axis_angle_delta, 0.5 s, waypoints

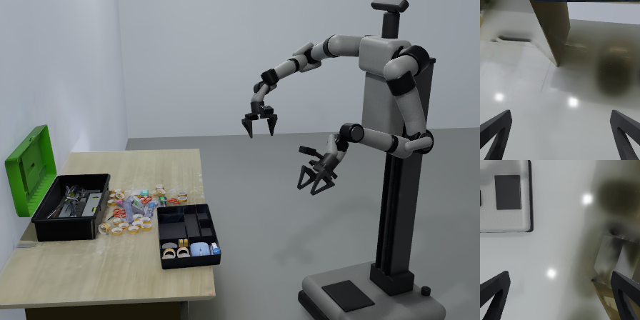R 438 -247 176, 0 35 -94, 100 -1 0, 89. L 512 271 148, 74 11 -67, -2 -98 -18, 89. Base. Camera 1331 1678 836, -36 -87 -34, -92 38 0

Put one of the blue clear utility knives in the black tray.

right rotation: 0.31 0.00 -0.95 0.7
left position: 0.1 0.0 0.0; rotation: -0.58 0.50 -0.65 0.4
base: 2.3 0.4 0.0
